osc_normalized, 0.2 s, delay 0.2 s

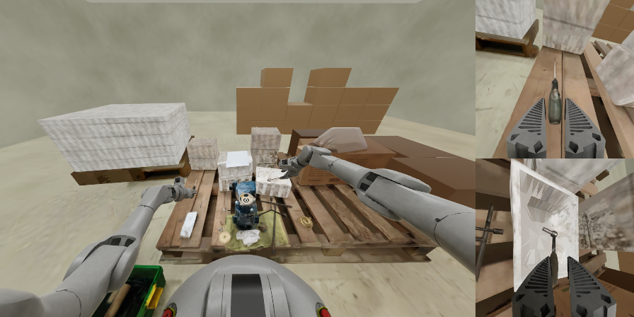R 797 -297 137, 58 10 -81, 82 -10 57, 40. L 732 350 24, 72 -5 -70, 10 -98 18, 51. Base. Camera 36 26 707, 87 0 -50, 0 -100 0

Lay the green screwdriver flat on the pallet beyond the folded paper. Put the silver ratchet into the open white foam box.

[-0.081, 0.008, 0.129, -0.007, 0.001, 0.019, 0.30, -0.058, 0.031, 0.149, 0.006, -0.015, 0.010, 0.13, 0.000, 0.000, 0.000]
